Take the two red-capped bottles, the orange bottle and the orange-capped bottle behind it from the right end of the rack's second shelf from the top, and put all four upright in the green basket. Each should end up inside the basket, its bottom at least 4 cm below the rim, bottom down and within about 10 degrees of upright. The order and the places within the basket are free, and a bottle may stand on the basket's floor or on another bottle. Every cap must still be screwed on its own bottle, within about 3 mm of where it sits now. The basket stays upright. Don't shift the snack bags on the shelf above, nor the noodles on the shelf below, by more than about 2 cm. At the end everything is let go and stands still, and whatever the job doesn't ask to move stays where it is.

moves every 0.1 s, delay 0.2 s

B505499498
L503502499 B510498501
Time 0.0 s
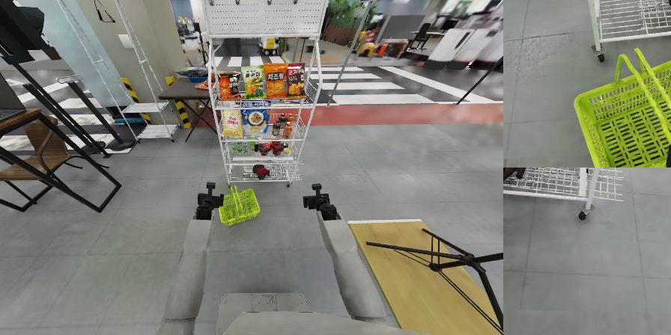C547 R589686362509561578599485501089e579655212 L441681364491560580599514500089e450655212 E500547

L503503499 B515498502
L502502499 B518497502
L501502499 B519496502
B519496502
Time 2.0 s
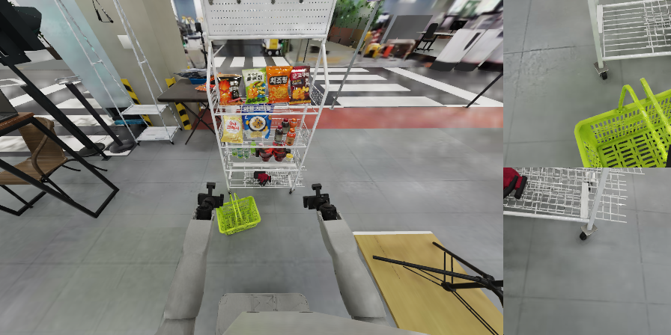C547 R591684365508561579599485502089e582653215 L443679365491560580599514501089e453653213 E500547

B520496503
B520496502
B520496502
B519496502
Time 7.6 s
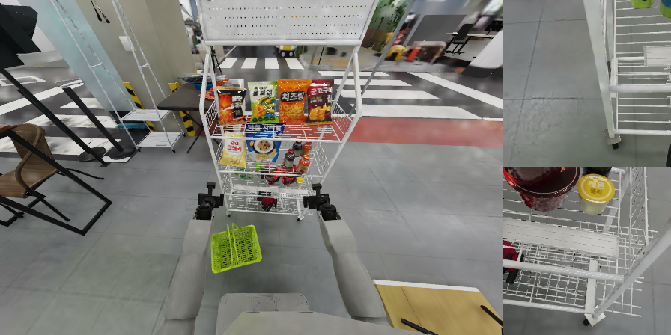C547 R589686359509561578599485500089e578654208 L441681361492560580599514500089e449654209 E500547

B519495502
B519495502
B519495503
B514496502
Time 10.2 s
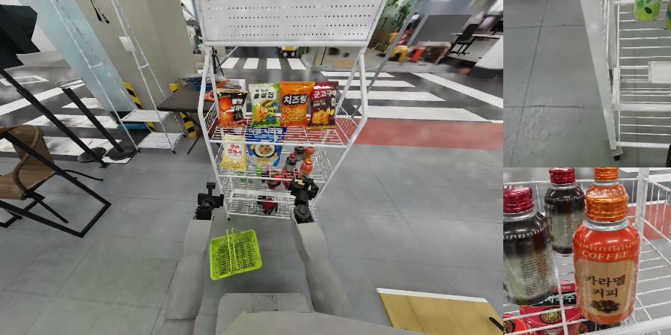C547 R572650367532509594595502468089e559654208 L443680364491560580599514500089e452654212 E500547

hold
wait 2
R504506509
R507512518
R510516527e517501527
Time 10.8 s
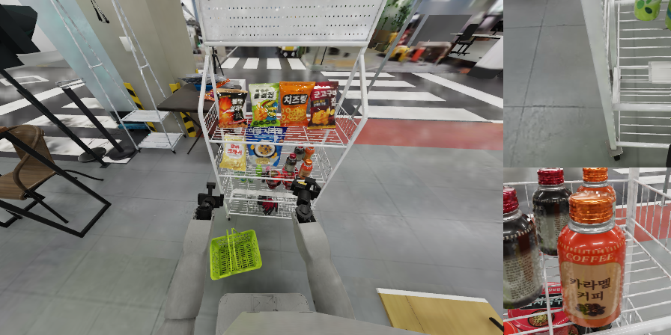C547 R573651368533508594594502467089e561654210 L443680364491560580599514500089e452654212 E500547

R513515531e520500531
R514512527
R513509528
R511508532
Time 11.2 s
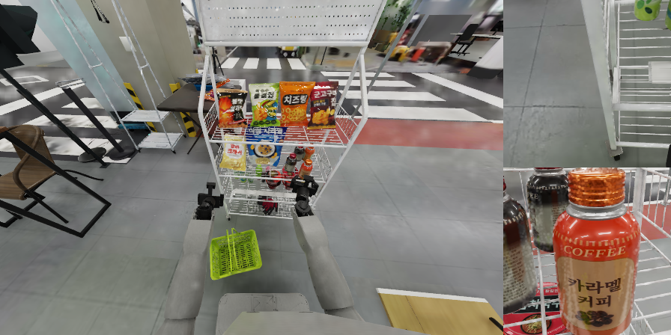C547 R577658379533508594594500467089e565654219 L443680364491560580599514500089e452654212 E500547

R506506524
R506499523e510496523
R508498525e512495525
R511502524
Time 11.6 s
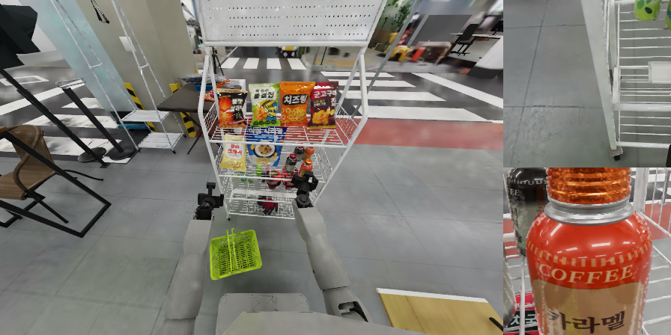C547 R580659389533508594594502467089e567653229 L443680364491560580599514500089e452654212 E500547

R510499521
R504496513500500501460
R501497506500499501460
R500499501500499500460
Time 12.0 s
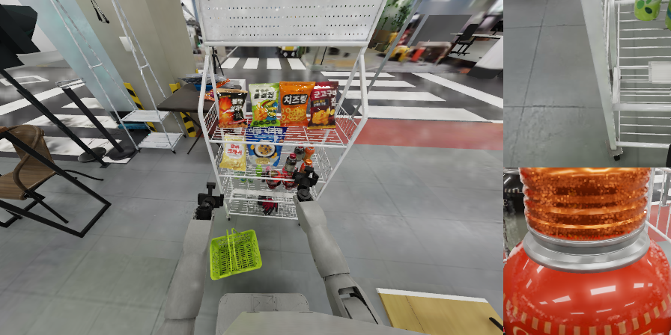C547 R584660396534508594594501466074e570651236 L443680364491560580599514500089e452654212 E500547

R500502499500500500460
R501502499499500500460
R500501500499500500460
hold
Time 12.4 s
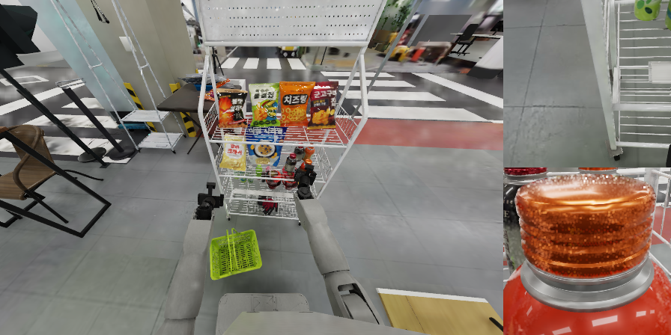C547 R583659397533508594594501467064e570651237 L443680364491560580599514500089e452654212 E500547

hold
R499490492 L511504498499501500473
R499478485 L522508496499502499473
R498479473 L530511495498503499486
R498485467 L532514493498503499500
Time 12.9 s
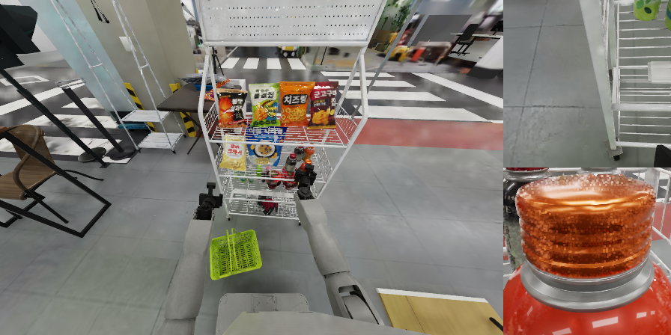C547 R582658394532511594595500468064e570652233 L445681364492560580599514499060e453654212 E500547

R498490464 L529514493498502499500
R499493477 L517510494
R499496477 L519509494498502499500
R499497472503500500490 L525511494498502500500
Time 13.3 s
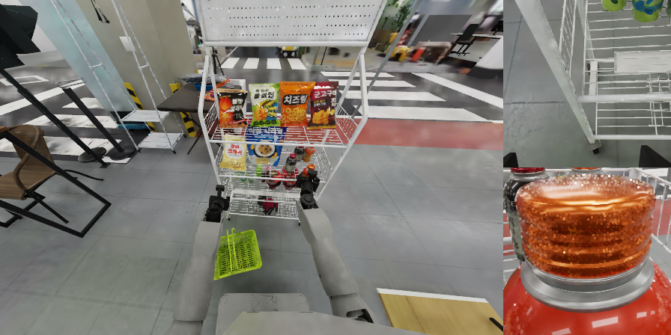C547 R582657381532512594594501467064e571654221 L457685361496562578599512495061e457655210 E500547

R500498466504500499490 L530513493498503500500
R502514474504500499490 L533515492498503499500
R505526483504501499490 L531515492498503498500
R505529489504501498490 L528514493498502499500
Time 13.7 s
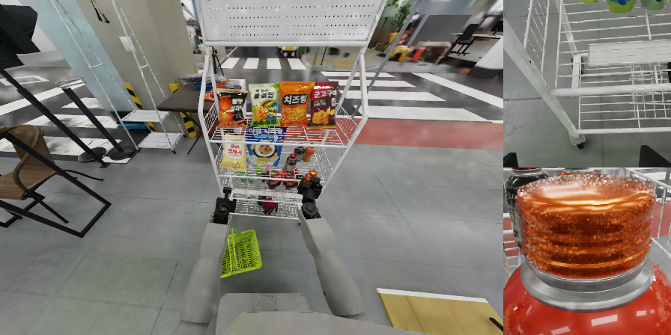C547 R582659370532509594595502468064e572655212 L468689359500564577599512491061e460655209 E500547

R503513495504500498490 L517509496
R504514495503500499490 L519508496498502499500
R504518494505500499490 L525510495498502499500
R504528492505500498490 L529512494498502500500
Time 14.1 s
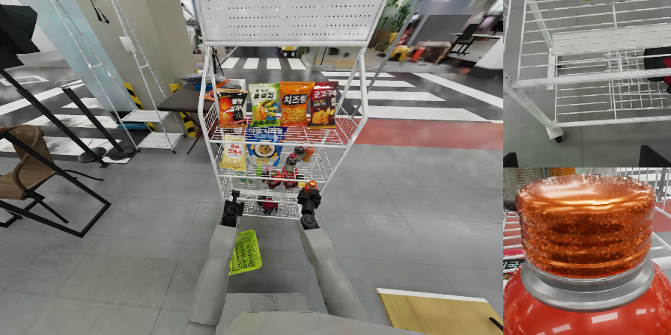C547 R584671366533507594594501467064e572655207 L477693357503566575599510488061e464655208 E500547

R503519495503500498490 L522508495e500500500
R502518495 L521508496499502499500e497500501
R502518496505500499490 L520510496498503499500
R502525495506500499490 L522512495498502500500
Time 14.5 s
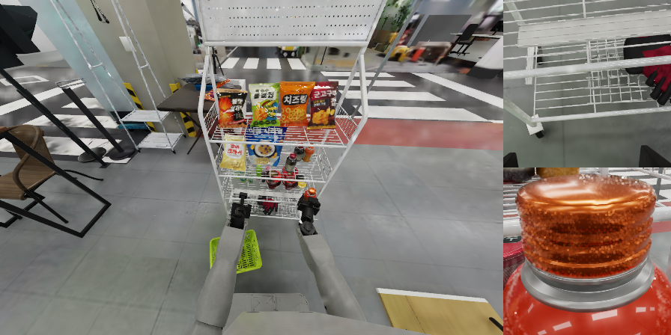C547 R586682362534504594594501466064e573655205 L489698355507568573598508484061e467655208 E500547

R501517497503500499490 L517506498
R499516498503500499490 L523506497499502499500
R498518498505499499490 L526508496499503499500e502500504
R498528496504500499490 L529511495499503499500e501500505
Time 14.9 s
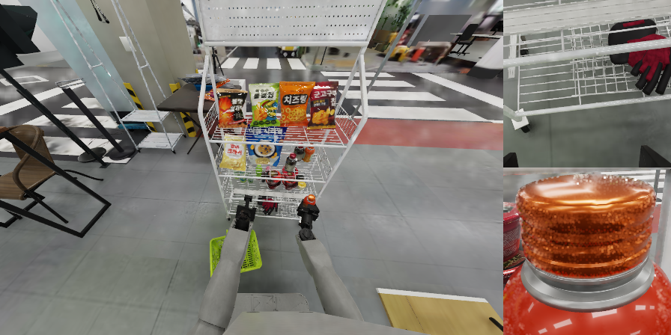C547 R587693359534500594594501466064e573655206 L495702353508569572598507482061e468654208 E500547

R498517498 L519507497
R496515500503500499490 L515507498499501500500
R494518500505499499490 L521509498498501500500
R494527498504500500490 L528512496498502499500
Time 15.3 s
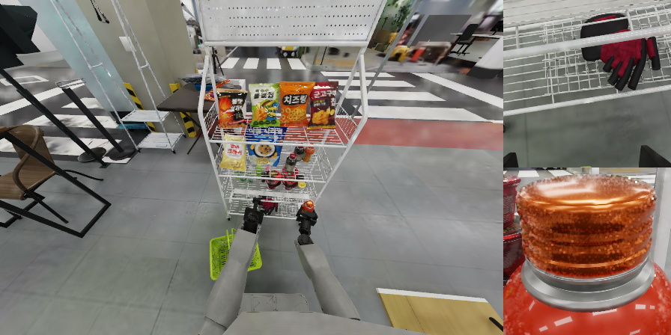C547 R587704356534498594594500466064e572655209 L505705351511570570597506478061e470654209 E500547

R496517499 L524506497e500500506
R494515501503500500490 L522505497499502499500e497500507
R492518502505500499490 L520509498499503500500
R492526501504500499490 L522511498499502501500
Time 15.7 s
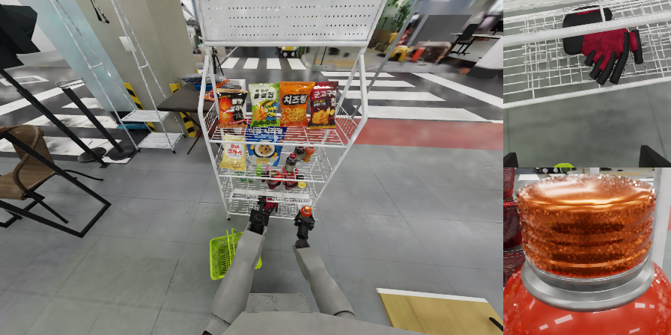C547 R586715354534496594594500466064e570655214 L517708348516572567597503474061e472654210 E500547

R492516501 L517507498
R491515502503500500490 L524505497499502499500e502500507
R490519502505500500490 L528507497499503498500e501500509
R489528502503500500490 L529509498499503499500
